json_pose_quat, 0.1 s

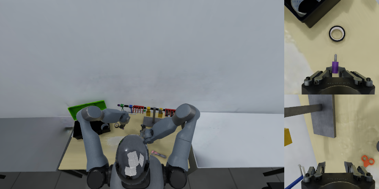R 438 -8 154, 62 26 -74, -78 18 -60, 46. L 484 192 59, 10 18 -98, 86 -52 0, 15. Camera -111 -51 1242, 68 2 -74, 0 -100 -3
{"right": {"position": [0.438, -0.008, 0.154], "rotation": [0.339, -0.629, 0.689, -0.124], "gripper": 0.046}, "left": {"position": [0.484, 0.192, 0.059], "rotation": [0.052, -0.866, -0.489, -0.090], "gripper": 0.015}}

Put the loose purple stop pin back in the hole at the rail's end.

{"right": {"position": [0.439, -0.008, 0.154], "gripper": 0.047}, "left": {"position": [0.497, 0.210, 0.099], "rotation": [0.014, -0.859, -0.511, -0.038], "gripper": 0.000}}
